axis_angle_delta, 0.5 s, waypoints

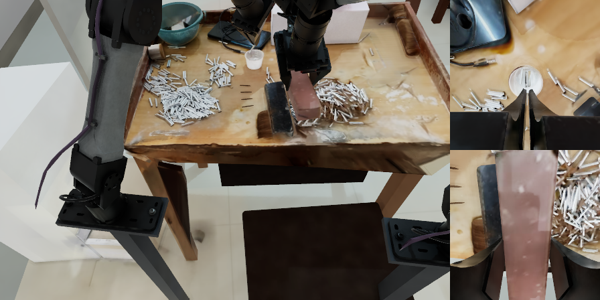R 317 -45 83, 39 8 -92, 22 -98 1, 50. L 478 65 84, 50 -27 -83, -54 -84 -5, 3. Camera -253 2 559, 60 15 -79, 14 -99 -8

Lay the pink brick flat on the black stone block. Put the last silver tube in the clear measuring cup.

right position: -1.3 4.0 -0.5; rotation: 0.21 -0.69 -0.69 4.9; gripper: 0.8
left position: 1.4 -0.6 -2.2; rotation: -0.44 -0.77 0.45 3.5; gripper: 0.0
